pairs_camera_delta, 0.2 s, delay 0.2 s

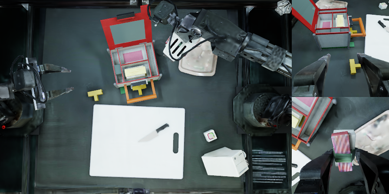R 104 -162 693, -11 -1 99, 66 -75 6, 36. L -245 -54 680, 87 -16 46, 21 98 -5, 47. Camera 856, 2 -7 -100

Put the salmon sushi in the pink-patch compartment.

R: position x=-122 y=+6 z=-5 rotation rx=+4.0 ry=+2.7 rz=-41.2 grip=-10 | L: position x=+0 y=+0 z=+0 grip=+1
